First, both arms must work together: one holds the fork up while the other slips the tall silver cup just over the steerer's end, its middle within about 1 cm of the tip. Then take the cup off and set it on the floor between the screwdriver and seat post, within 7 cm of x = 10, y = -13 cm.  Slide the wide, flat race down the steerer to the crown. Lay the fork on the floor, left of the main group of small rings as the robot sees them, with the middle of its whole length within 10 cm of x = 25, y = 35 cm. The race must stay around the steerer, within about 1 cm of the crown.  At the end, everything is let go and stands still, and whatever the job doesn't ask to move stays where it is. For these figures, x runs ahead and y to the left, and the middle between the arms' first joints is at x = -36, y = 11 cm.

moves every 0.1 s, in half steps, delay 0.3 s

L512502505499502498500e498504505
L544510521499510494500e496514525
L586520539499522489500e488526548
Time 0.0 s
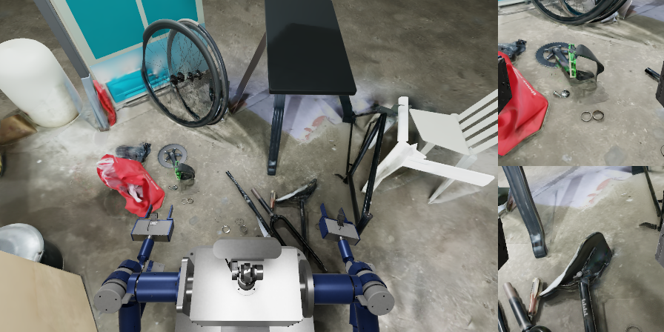C558 R600807384500536593595529489086e602792241 L405809385503537593600500497087e400792241

L629524549498532488500e481536573
L662524551496540489500e474540597
L686524545495550491500e469536616
L698524533494558497500e468530635
L692530511490560503500e467518645
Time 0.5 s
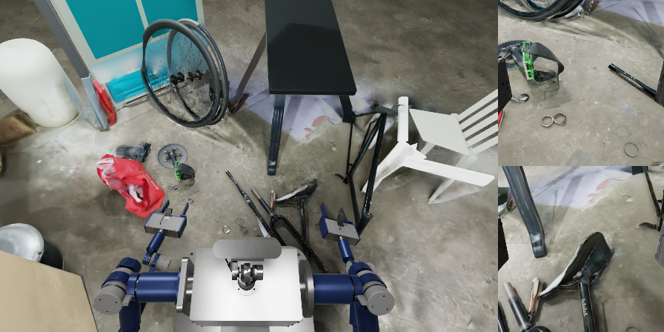C558 R600807384500536593595528489086e602792241 L422813391519539590598494482087e397797251

L674538491492562511500e465502650
L641550478493562520500e464486651
L600560469490558526500e466470648
L557566470490552531500e468456639
L519568476491544533500e469446625
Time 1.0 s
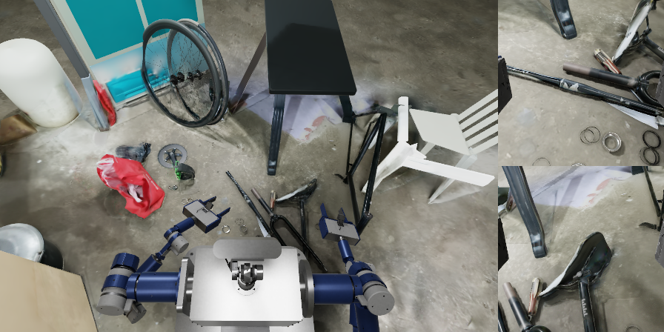C558 R600807384500536593595528489086e602792241 L476826394564549559571492430087e386802290

L484564484491536533500e473442607
L462554494493528532500e479442590
L454540503494520526500e484448569
L461526508495514519500e489460550
L479512507497506511500e495476528
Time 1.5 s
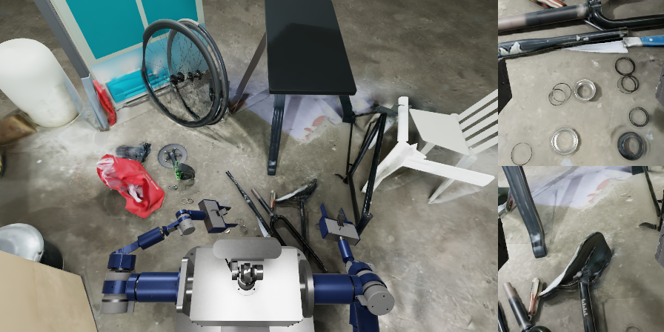C558 R600807384500536593595528489086e602792241 L484845386563574523535499406087e378790322

L494502506e499490510
L502498503
L505498504
L506498503
L506496503
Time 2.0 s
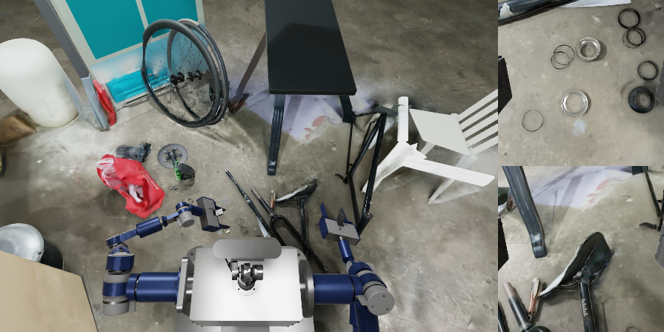C558 R600807384500536593595528489086e602792241 L476851386555582515526500404087e375782332

L502498503
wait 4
R497504504e500502504
R488520511497498502500e499508514
R474538519491494505500e498516529
R458554528488492507500e499522544
R440568536484488509500e500526557
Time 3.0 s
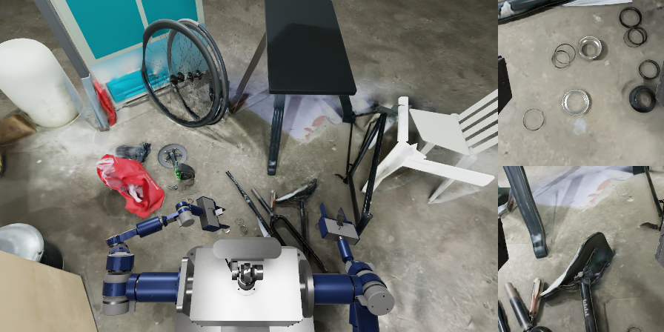C558 R600807384500536593595529489086e602793241 L476851386554583515527500404087e375782332

R417578540482482508500e500530569
R398584539479478503500e500528578
R382588535477472499500e502526589
R372586529476466495500e501522596
R370584518477464488500e502516602
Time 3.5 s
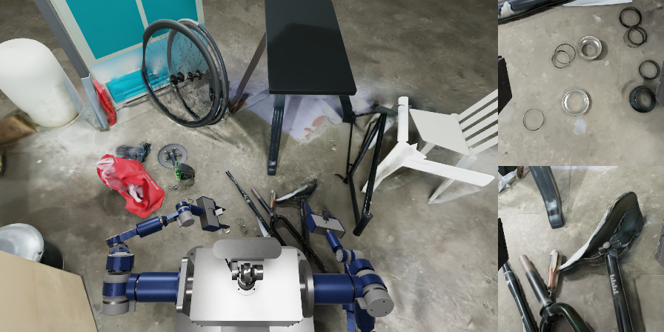C558 R583826393486550586594534496086e602799256 L476851386554583515527500404087e375782332

R378582507478462481500e505508603
R393576498480460472500e504502605
R423574490482460464500e508494603
R453568490485464460500e508486599
R481562495490468458500e506482593
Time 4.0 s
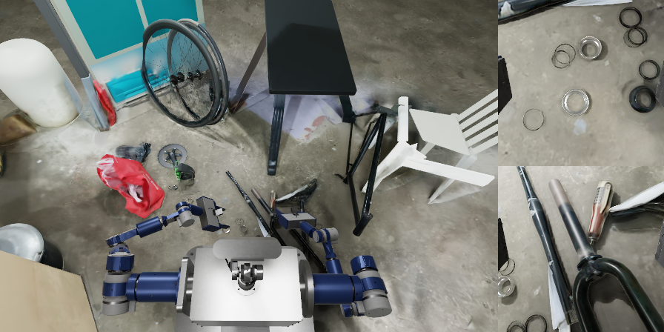C558 R549850397468570564595525520086e602803282 L476851386554583515527500404087e375782332

R507552501493470456500e508478583
R530542508496474456500e507476574
R542530513498480460500e508476562
R543520515501486465500e505478550
R534510515502490476500e504484536
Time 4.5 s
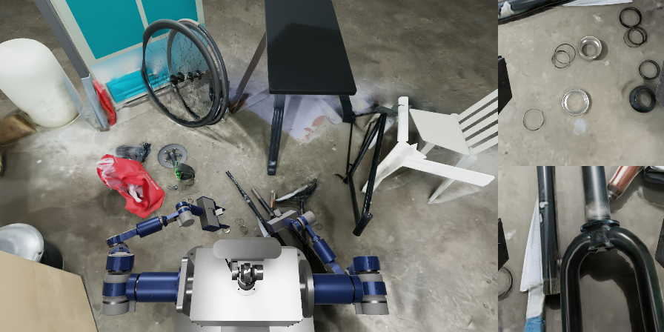C558 R540866395479586546589497546086e604800305 L476851386554583515527500404087e375782332

R522504511501494486500e502490520
R510500506502498495500e500496509
hold
hold
hold
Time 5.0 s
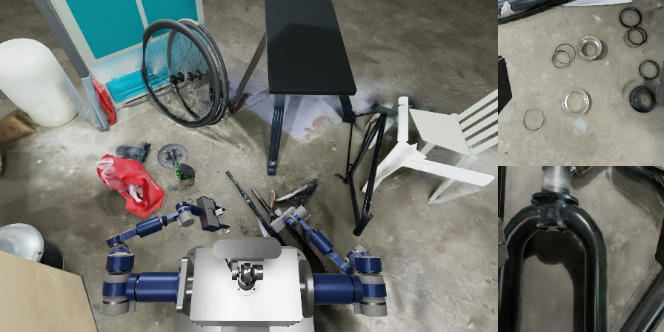C558 R549872398498589545578474556086e605795317 L476851386554583515527500404087e375782332

hold
L505506502e504502500
L516522507e520508503
L530542513e537516504
L544558517499500498500e554520506
L554568515e567520508
L560574512499502498500e578520509
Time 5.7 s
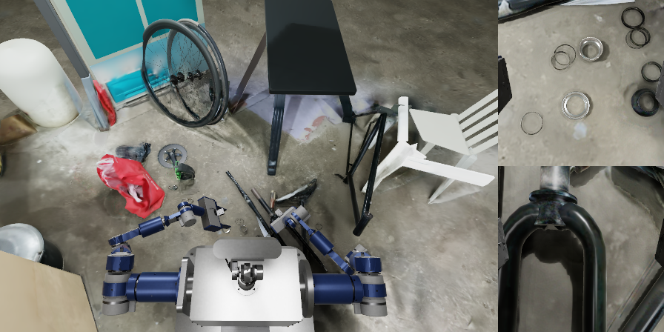C558 R550872398498589545578473557086e606795317 L478854388554583515527500404087e379783333

L561574507e582516507
L560570501498502501500e584512506
L554560495499504503500e578506504
L548548491e565502502
L535534492501502502500e548500500
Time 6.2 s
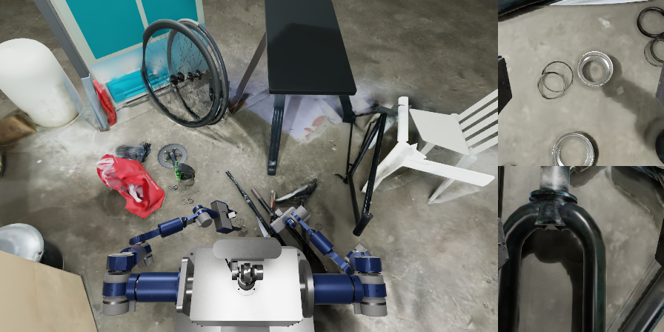C558 R550872398498589545578473557086e606795317 L492874391555583514526499403087e397788335

L520520495e530500499
L508506498e512500500
hold
hold
hold
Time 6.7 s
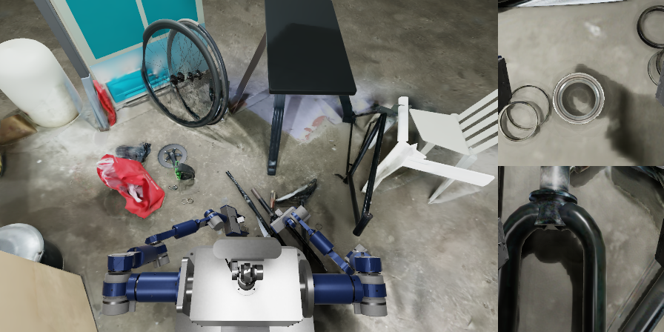C558 R550872398498589545578473557086e606795317 L501884389554583513524499403087e411789335

hold
R508510498498500501483 L500506500500500500485
R516520496498500501483 L501512502500502500485
R519524494498502501482 L498516501500500500487
R521526493498502501486 L500516500500498500491e523516476
R522526494498500501493 L500516500500500500495e528518473
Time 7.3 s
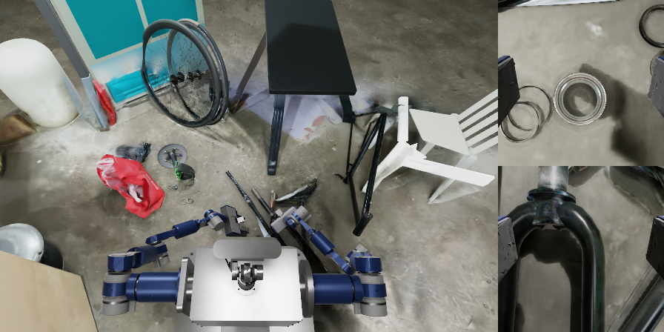C558 R551873398498589545578473557073e607795317 L501885389554583513523500403075e412789335

R522526494498500501500 L503518496
R522524494499500503500 L500516500
R521524493497500504500 L498516501
R519522494 L500512500e518502492
R516520496 L500510500e518502492
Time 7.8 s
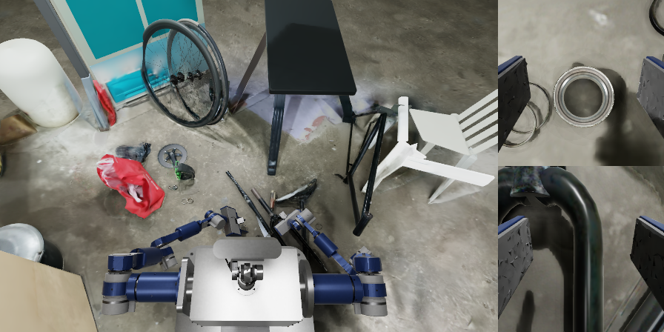C558 R556879397497590544579475556056e610795315 L501890390554583513523500403063e417791332

R513516495 L500510500
R511512496 L502508499
R508510498498502501493 L501504502
R506508499498502501493 L500504500
R503502501500500500460 L500502500500500500460
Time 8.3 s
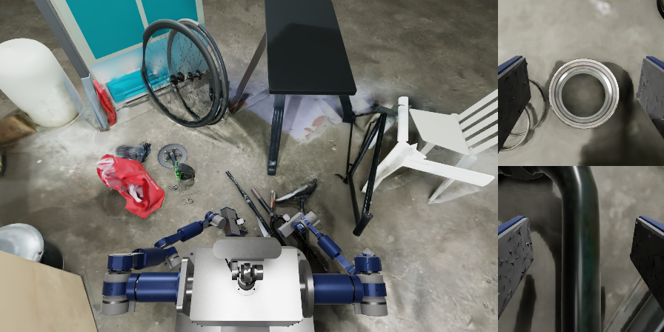C558 R561885395496590543579477556056e613795313 L501893389554583513523500403063e420791331

R500500500500500500460 L500500500500500500460
R500500500500500500472 L500498500500500500460
R500500500500500500473 L500500500500500500460
R500500500500500500473 L500502500500500500460
hold
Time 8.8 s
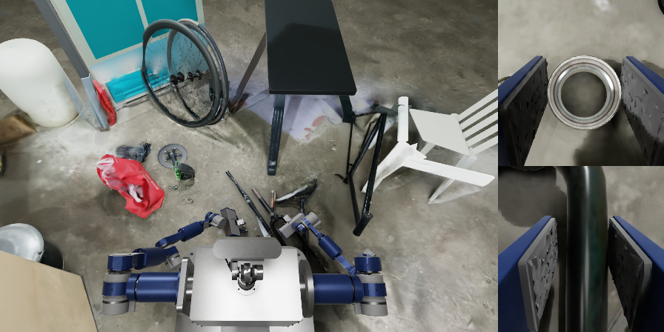C558 R561886394495591542579478557027e613795313 L501894389554583513523500403041e421790332

R500488500 L498490501
R500476500 L497484499
R501454502 L492472498
R499434503 L489460497
R495410503501494502490 L484448495
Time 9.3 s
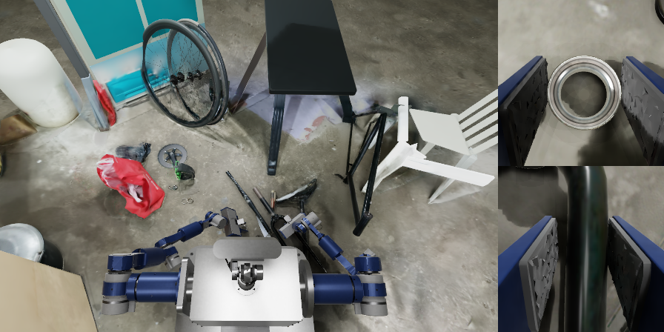C558 R563885394496591541580478556027e614795313 L501892390554583513524500403041e420791331

R499396503501488502490 L481436495e461516476
R498390505503482501490 L482432496e468514479
R497390504502480499490 L484432495
R499438503500488500490 L489462497
R499484503 L496496500
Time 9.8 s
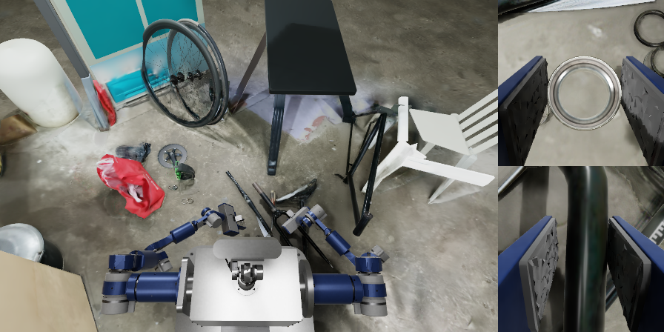C558 R563867394495591541577478560027e621791315 L498879389554583513523500403041e410794328

hold
hold
hold
hold
R499498503504500503490e503502494
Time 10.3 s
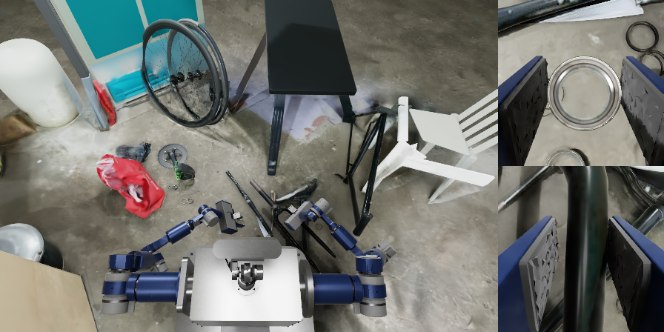C558 R563853394491591540571478566027e626787319 L496870389554583513524500403041e406795326

R502500503507502505490e511506478
R508500507513502511490e520510461
R515494510521502513490e534510442
R522484511527500515490e539506430
R527472508531498515490e546500419
R526458501535496513490e548494413
R521446493536494512490e548486413
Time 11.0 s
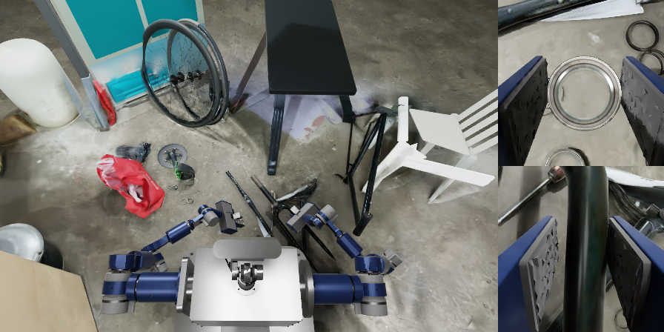C558 R564852395485586549574476563027e630788312 L496870389554583513524500403041e406795326

R513432483538490511490e550476417
R501424474537484509490e546470423
R489424465534480508490e542466433
R479426459530480508490e536464445
R475434459525482507490e530468460
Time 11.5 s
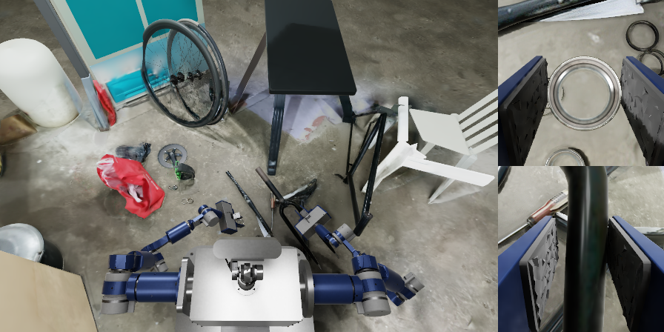C558 R569838395471560574573464558027e644785288 L496870389554583513524500403041e406795326

R476450465516484505490e521476472
R485470477509490504490e512484484
R494486490e505494493
R496494497
R497496499
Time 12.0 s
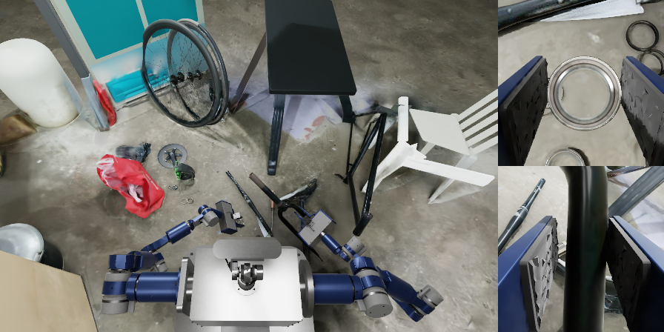C558 R565821386456541580566454560027e651778276 L496870389554583513524500403041e406795326

R496496497
R496496497
R497496499
hold
hold
hold
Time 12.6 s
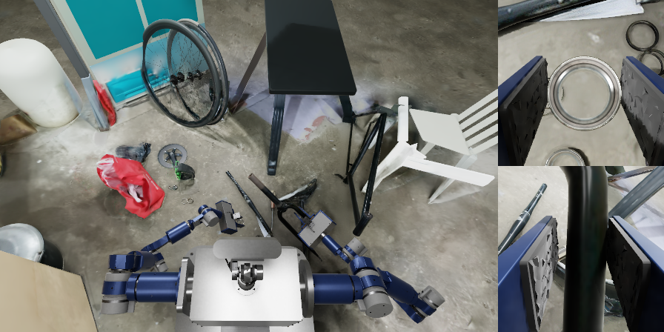C558 R564820385455540580566454560026e652777275 L496870389554583513524500403041e406795326

hold
L499488510496496497490e498498505
L495456535488482491490e498490517
L490412568477464483490e497478531
L491368590469454474490e498468545
L492326601462450466490e496458555
L496292592458454457490e498450558
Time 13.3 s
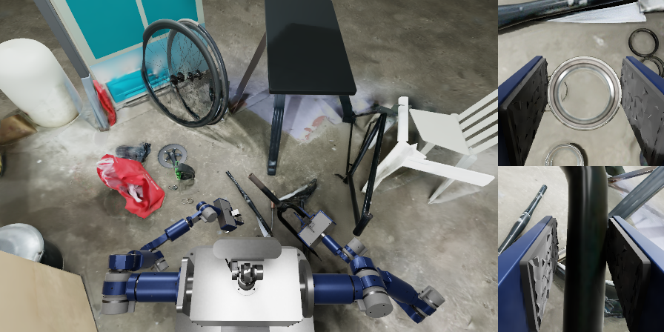C558 R564820385455539580566454560026e652777275 L495868391555583512529495405041e406794328

L496264578460460454490e497446557
L494256559462470453490e497446552
L490266535467482454490e499448547
L487292514475490459490e499456535
L487338501483494470490e500466525
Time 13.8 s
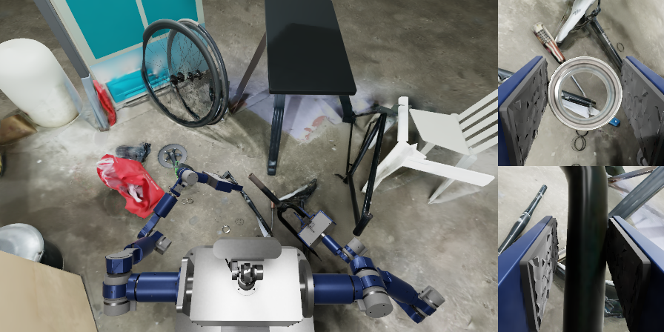C558 R564820385455539580566454560026e652777275 L493812417578562513556443440041e405782342

L491404496491498484490e499480514
L496466497496500493490e499492507
L500494500
hold
hold
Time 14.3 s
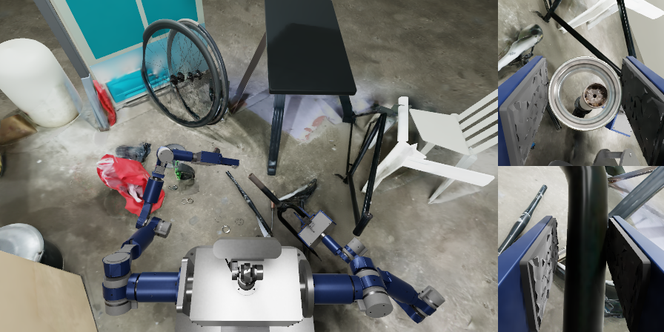C558 R564820385455539580566454560026e652777275 L490770420591540511541420456041e405772350

hold
L504502500498502501490e503494505
L516508500497506504490e512480514
L531514498495512507490e524464526
L543514494492516511490e532448532
L546512488492518514490e538440534
L543512483492520514490e538438531
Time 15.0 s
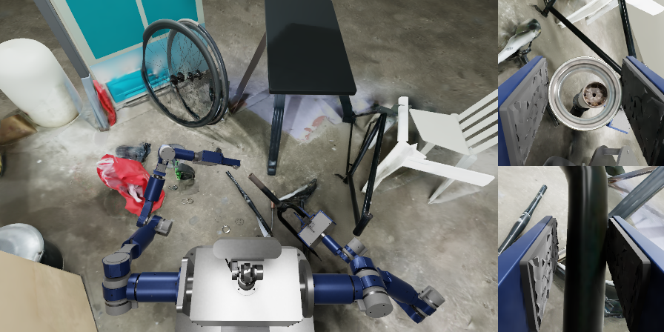C558 R564820385455539580566454560026e652777275 L491771420591541508541419457041e406771351

L536512482493518513490e535440526
L525506484495514512490e529452518
L514502488498508508490e518470511
L506500494e506490503
hold
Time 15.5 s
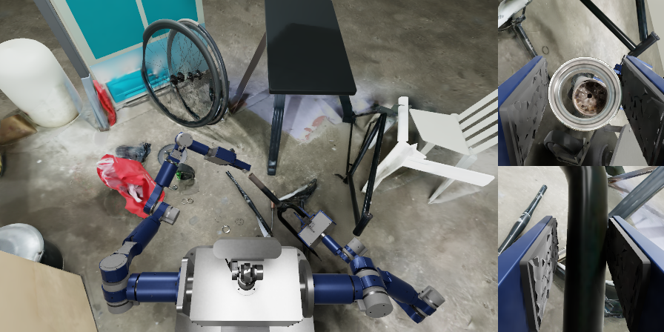C558 R564820385455539580566454560026e652777275 L503776416584552489543421456041e415755360

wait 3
L510508497
L520516491
L509514483
L495508482
L491504484504494495490
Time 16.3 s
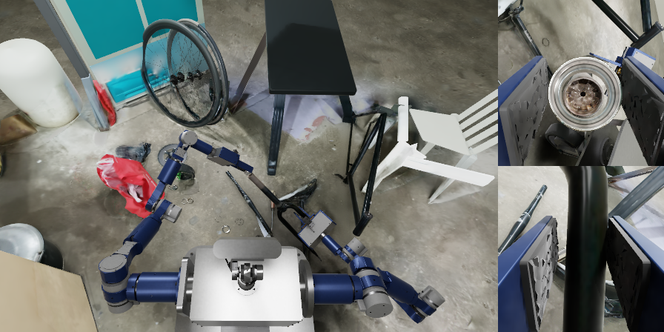C558 R564820385455539580566454560026e652777275 L506777414583555486544422455041e417753360

L492504486505490493490
L495508491504492495490
L498504497508486493490
L500502496511478487490
L501506497509482488490
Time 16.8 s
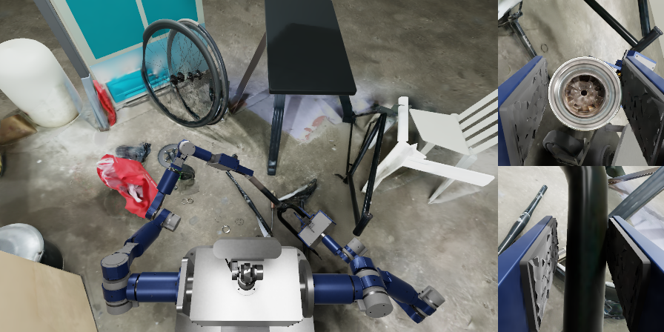C558 R564820385454539580565453560026e652777275 L506778411585552492543422455041e415765355

L504506503508486491490
L506500506506488494490
L503502505
L504500507
L503500505
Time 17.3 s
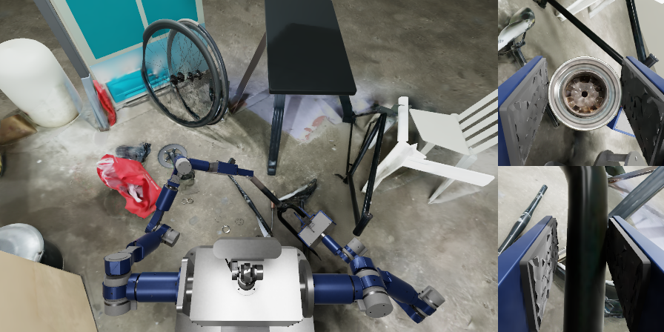C558 R564820385455539580566454560027e652777275 L506778411589544510543422455041e413778346

hold
hold
hold
hold
hold
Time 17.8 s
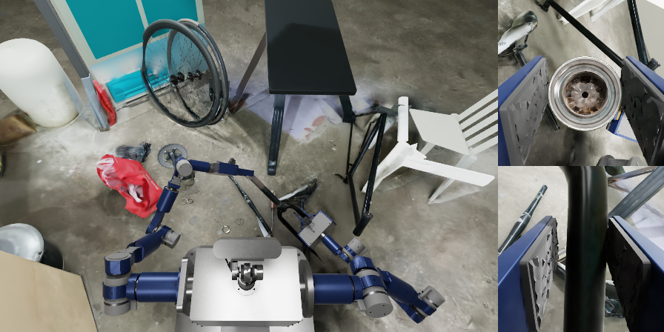C558 R564820385455539580566455560027e652777275 L506779412589544511544422456041e413779345

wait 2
L495494503
L490490506
L479480512
L470474517
L456460527
L444450536
L440444541
L439444539
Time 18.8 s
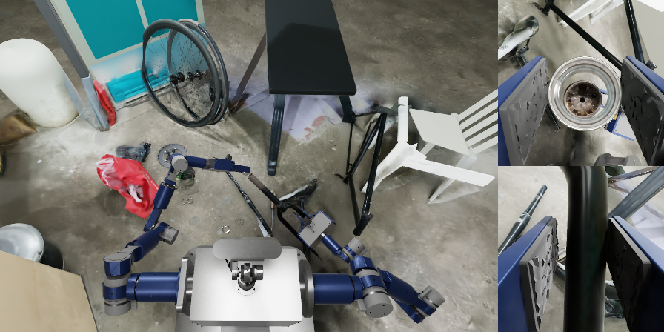C558 R564820385455539580566454560027e652777275 L503775414589544511544422456041e412776347

L464466525
L492490507
hold
hold
hold
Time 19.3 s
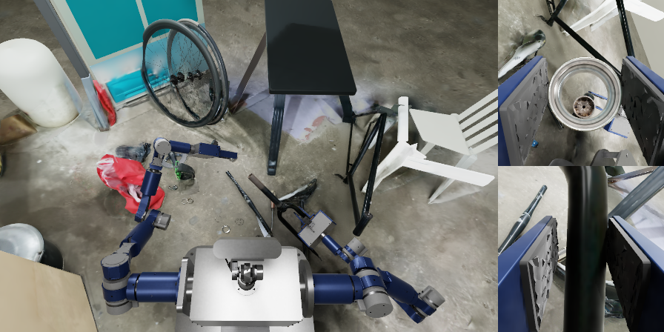C558 R564820385455539580566454560027e652777275 L488762424589544512544422455041e405765355

L504514503501500502490e501504497
L516554507504500507490e503512494
L528608509506500515490e504524486
L536658507508502523490e508532482
L537698497514506529490e511540475
L537726479520512535490e512546468
L531744457524518539490e514548464
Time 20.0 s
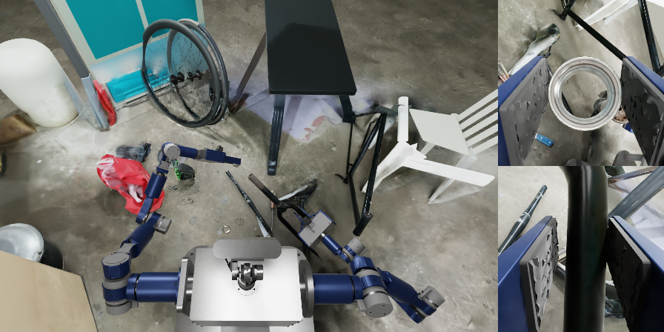C558 R564820385455539580566454560027e652777275 L493779425585551513550428452041e406769353

L525744435531526538490e513550458
L518736414533536539490e514550455
L515710400533542534490e517546456
L515682393534544527490e514542455
L514652391531544522490e512538456
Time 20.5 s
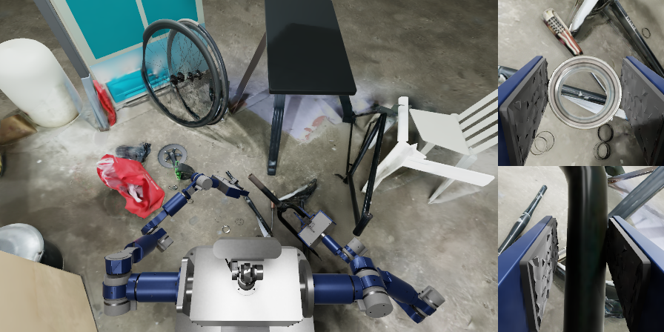C558 R564820385455539580566454560027e652777275 L501842414566574514558462428041e409780344

L514614403525540516490e512528464
L511580422519532510490e509520472
L508544454512518505490e505512484
L504514482504506503490e502504495
hold
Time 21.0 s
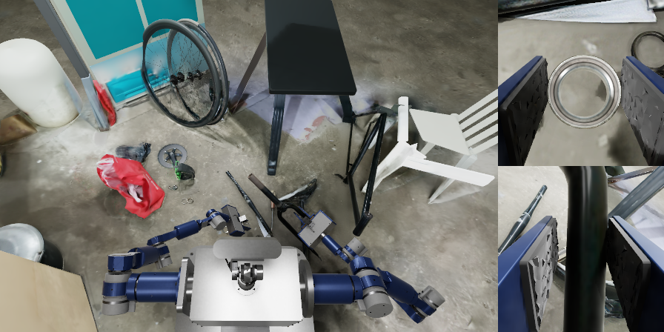C558 R564820385455539580566454560027e652777275 L504882389555583513532494405041e413790334

hold
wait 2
L501510502
L500520500
L500520500
L502518499e527512478
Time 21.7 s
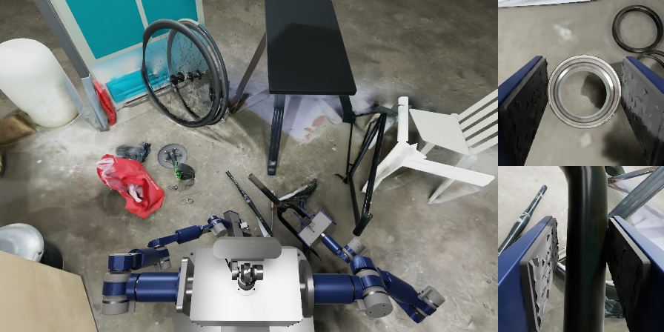C558 R564820385455539580566454560027e652777275 L505888383554583513523500403041e413791332

L502514499e524512477
L503512496
L502508499
L500504500
L500502500500500500522
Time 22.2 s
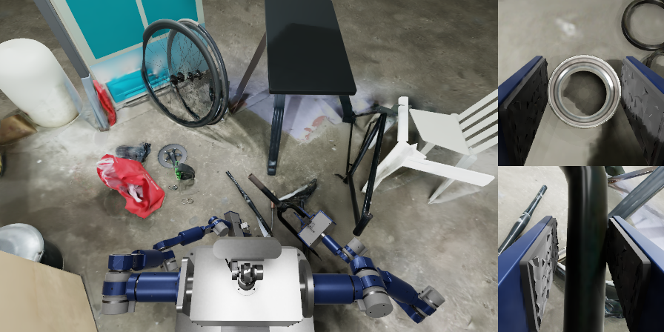C558 R564820385455539580566454560027e652777275 L505892384554583513523500403041e418792329

L500500500500500500522
L500500500500500500514
hold
hold
hold
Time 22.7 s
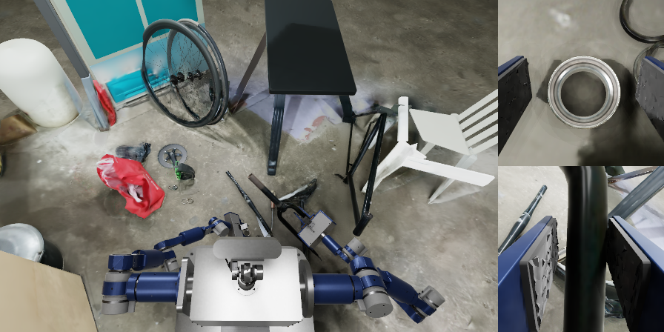C558 R564820385455539580566454560027e652777275 L505893383553584513523500403062e419792329

L500488500
L500476500
L500452500500500500508
L500428500500500500508
L497460499e488514479
L496492500e507512480
hold
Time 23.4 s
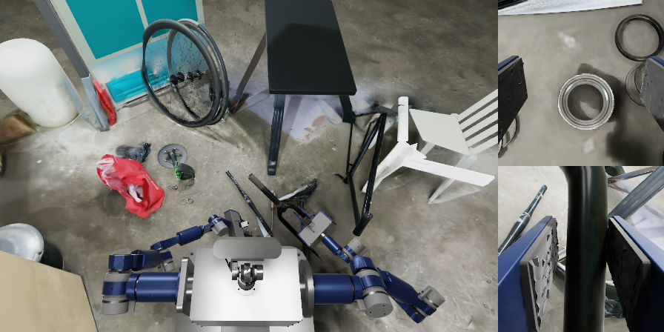C558 R564820385455539580566454560027e652777275 L506884384554583513524500403068e415793329

hold
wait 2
L485506502501500497500e485500502
L448518509502500495500e447498507
L402528518501496493500e410492512
L372530526501490493500e391484511
